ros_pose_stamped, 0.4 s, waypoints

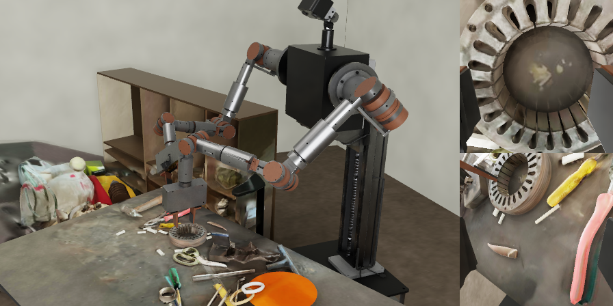R 530 -65 137, 11 76 -64, 54 -58 -60, 60. L 552 130 71, 2 -13 -99, -99 -16 0, 52. Camera 947 1675 898, -32 -88 -34, -94 34 0
right_pose: {position: {x: 0.5298, y: -0.0646, z: 0.1370}, orientation: {x: -0.874, y: -0.236, z: -0.167, w: 0.390}}
right_gripper: {position: 0.0598}
left_pose: {position: {x: 0.5520, y: 0.1304, z: 0.0706}, orientation: {x: 0.758, y: -0.649, z: 0.050, w: 0.040}}
left_gripper: {position: 0.0517}

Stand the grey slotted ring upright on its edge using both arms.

right_pose: {position: {x: 0.5219, y: -0.0573, z: 0.1419}, orientation: {x: -0.862, y: -0.233, z: -0.169, w: 0.417}}
right_gripper: {position: 0.0603}
left_pose: {position: {x: 0.5932, y: 0.1389, z: 0.0710}, orientation: {x: 0.734, y: -0.678, z: 0.025, w: 0.028}}
left_gripper: {position: 0.0521}
